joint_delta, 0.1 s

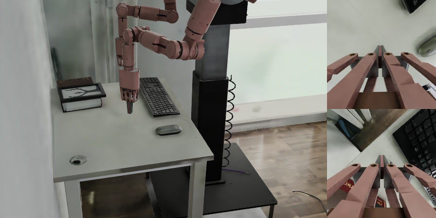R joints -89 107 110 -103 -6 99 118, 367 -306 63, 0 1 -100, -81 59 0, 0. L joints -115 -109 141 -67 -11 88 58, 397 123 68, 1 0 -100, -81 59 -1, 0. Torso joints 243. Base. Head 0 52. Camera 575 1681 867, -18 -87 -45, -98 20 0

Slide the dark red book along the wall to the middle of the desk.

B510498507 E500499
